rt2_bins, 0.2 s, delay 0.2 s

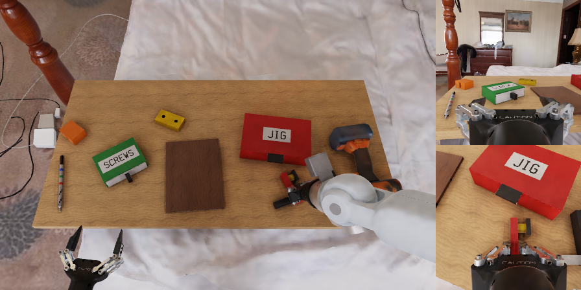R 501 -183 152, 43 18 -89, 40 -92 1, 14. L 346 289 216, 99 -5 -11, -5 -100 5, 101. Camera 147 -7 987, 50 3 -87, 6 -100 -1

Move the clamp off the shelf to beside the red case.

0 128 128 128 128 128 128 178 128 128 128 128 128 128 0
